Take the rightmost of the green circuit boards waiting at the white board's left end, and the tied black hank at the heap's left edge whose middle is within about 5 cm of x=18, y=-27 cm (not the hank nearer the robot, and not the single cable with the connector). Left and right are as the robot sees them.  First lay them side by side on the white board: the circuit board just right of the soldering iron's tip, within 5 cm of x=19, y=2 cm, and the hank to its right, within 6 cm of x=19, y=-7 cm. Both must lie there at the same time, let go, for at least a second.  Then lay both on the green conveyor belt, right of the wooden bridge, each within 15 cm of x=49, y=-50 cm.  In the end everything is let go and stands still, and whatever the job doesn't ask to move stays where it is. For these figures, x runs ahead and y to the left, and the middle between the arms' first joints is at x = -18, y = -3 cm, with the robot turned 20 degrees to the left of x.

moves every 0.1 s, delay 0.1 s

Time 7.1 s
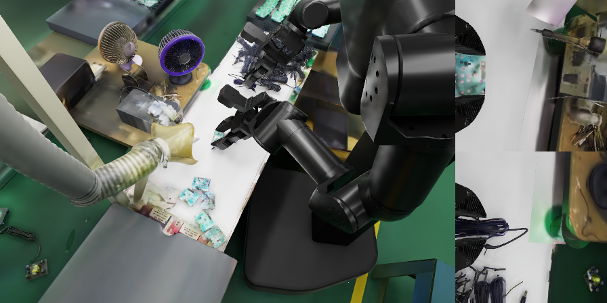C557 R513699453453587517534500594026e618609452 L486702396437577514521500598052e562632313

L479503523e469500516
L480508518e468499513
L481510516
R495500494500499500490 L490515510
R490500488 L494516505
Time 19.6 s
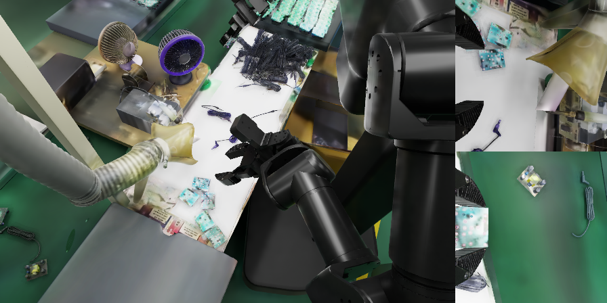C557 R495697512461587531562500578051e593600483 L494686358436573524535500594068e555614264

R492500533500504500490
R492501532500504500490
R493502532500504500490
R492501532500504500490
R492501532500504500490
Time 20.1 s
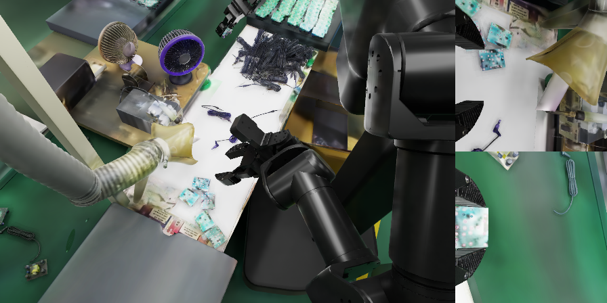C557 R491698530463587533568500574051e583600486 L494686358436573524535500594068e555614264

R492502532500503500490
R493507530500503500490
R493511527
R495509516500502500490
R496511509
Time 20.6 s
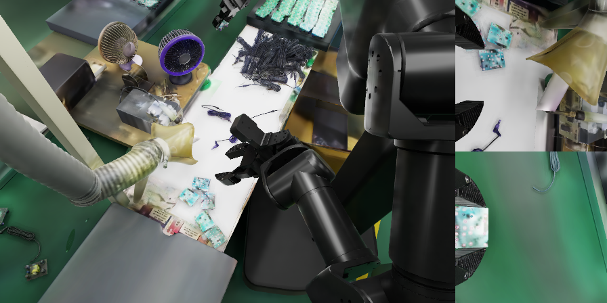C557 R488701544465587535571500570051e573601487 L494686358436573524535500594068e555614264

R496515507
R498515508
R497511506
R497509504
R498508502
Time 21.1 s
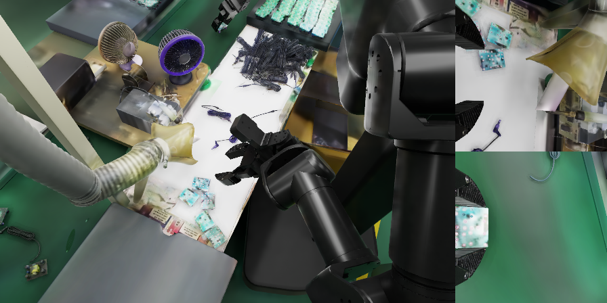C557 R487707547465587535571500570051e566603486 L494686358436573524535500594068e555614264

R499508502
R498507502
R498507501
R498507501
R499505500
